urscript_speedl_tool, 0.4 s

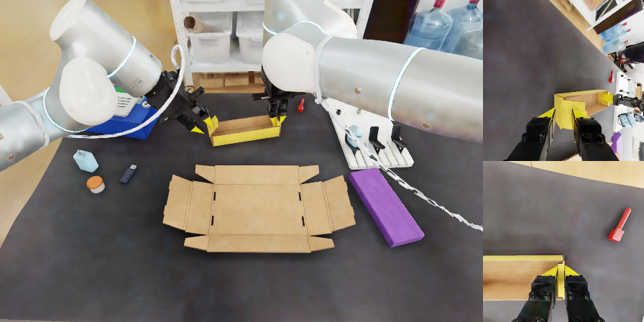R 89 564 649, -2 100 0, 97 2 22, 9. L -101 540 604, 56 82 13, 79 -58 18, 25. Camera 595, -1 75 67, 100 1 0

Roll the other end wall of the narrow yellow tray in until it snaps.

speedl(in_tool([0.000, 0.000, 0.000, 0.00, 0.00, 0.00]), a=5) # right
rq_move(255) # right
speedl(in_tool([-0.002, 0.003, 0.027, 0.25, -0.02, 0.00]), a=5) # left
rq_move(174) # left
